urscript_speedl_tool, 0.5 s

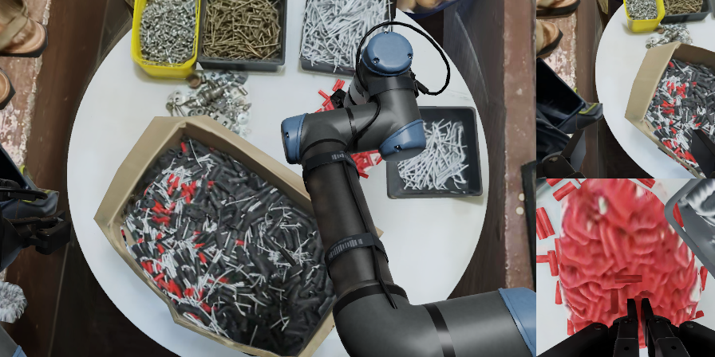R 167 1291 422, -7 99 -8, 73 -1 -68, 6. L -328 926 183, 8 88 47, 99 -1 -15, 88. Camera 1350, 0 97 24, 100 0 0

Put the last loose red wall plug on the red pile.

speedl(in_tool([0.001, -0.001, 0.012, 0.00, 0.00, 0.00]), a=5) # right
rq_move(199) # right
speedl(in_tool([0.000, 0.000, 0.000, 0.00, 0.00, 0.00]), a=5) # left
rq_move(0) # left
